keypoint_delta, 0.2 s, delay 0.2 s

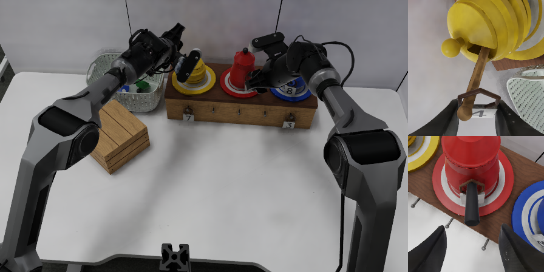R 145 705 710, -25 82 52, 90 0 43, 45. L -87 691 807, 11 66 74, -58 65 -49, 29. Camera 891, 0 79 61, 100 0 0

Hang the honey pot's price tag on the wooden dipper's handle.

R500500500496500498504500502 L508505500518478519484516489
